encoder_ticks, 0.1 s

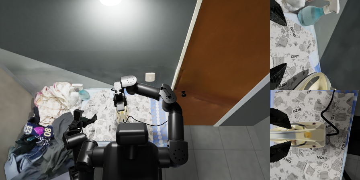R joints -95 -6 92 -76 1 -30 87, 410 95 176, 0 0 -100, -17 98 0, 36. L joints 20 12 31 -154 -6 72 -50, 383 338 130, 80 -21 -56, -26 -97 -1, 95. Camera -139 -36 1332, 51 2 -86, 1 -100 -2
966,1981,3089,1182,2054,1709,3040,36,2278,2182,2400,300,1982,2862,1484,95

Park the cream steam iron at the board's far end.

969,1908,3096,1180,2065,1684,3026,0,2278,2182,2400,300,1982,2862,1484,95
